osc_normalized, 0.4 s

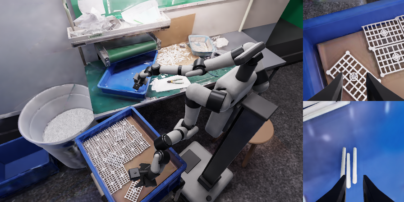R 602 156 37, 31 17 -93, 81 47 36, 18. L 28 601 111, 28 64 -72, 92 -39 1, 25. Camera -212 714 983, 50 -43 -75, -65 -76 0

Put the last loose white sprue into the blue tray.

[0.005, -0.008, 0.008, -0.003, -0.003, -0.001, 0.60, 0.000, 0.000, 0.000, 0.000, 0.000, 0.000, 0.43]
